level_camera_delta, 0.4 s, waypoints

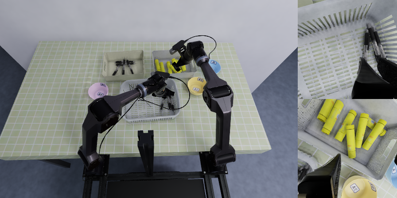R 184 767 661, -4 93 37, 80 -19 57, 99. L 49 794 470, 9 95 31, 97 -1 -23, 26. Camera 894, -2 87 48, 100 2 0

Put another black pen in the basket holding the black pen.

R511497491498490498501 L505522496500502501501
